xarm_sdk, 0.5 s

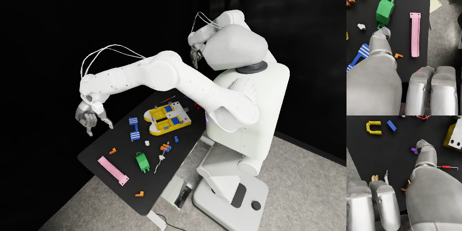R 433 -444 256, -59 15 -80, -41 79 45, 95, tips -62 -45 198, -63 -160 196, -24 -79 96, -4 -83 91, 16 -88 80. L 505 468 337, -56 22 -80, 67 68 -28, 95, tips -57 44 199, -60 156 197, -25 76 100, -5 79 94, 14 83 85. Camera -22 656 935, 36 -57 -74, -84 -54 0
right.set_servo_cartesian([433.2, -443.7, 255.5, 150.5, -24.0, -139.8])
right.set_gripper_position(850)
right.move_thumb(-61.8, -45.0, 198.4)
right.move_index(-63.3, -160.1, 196.2)
right.move_middle(-23.9, -78.6, 96.1)
right.move_ring(-4.3, -82.6, 90.7)
right.move_little(16.3, -88.2, 79.6)
left.set_servo_cartesian([505.3, 467.6, 337.5, -160.4, -32.1, 124.8])
left.set_gripper_position(850)
left.move_thumb(-57.4, 43.7, 198.8)
left.move_index(-59.7, 155.6, 197.0)
left.move_middle(-24.9, 76.5, 99.5)
left.move_ring(-4.8, 78.7, 94.1)
left.move_little(14.1, 82.5, 84.6)

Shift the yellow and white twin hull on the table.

right.set_servo_cartesian([428.7, -423.2, 260.7, 150.0, -24.4, -137.4])
left.set_servo_cartesian([491.9, 441.1, 327.5, -159.3, -32.4, 124.7])
